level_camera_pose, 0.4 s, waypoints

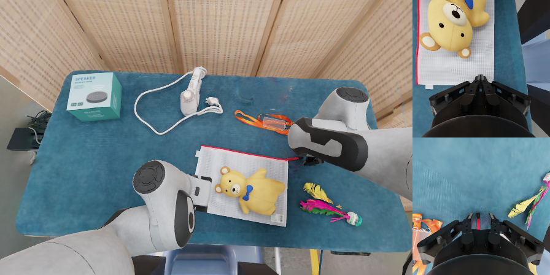R 375 721 204, 7 98 -20, 10 -21 -97, 39. L -30 706 56, 25 97 -4, -17 0 -99, 1. Camera 754, 0 93 36, 100 0 0
R594680301507598480510479403039 L492676264525597496483500401001

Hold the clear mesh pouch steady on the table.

R595682302507598480512480403040 L494680265525597496483500401000
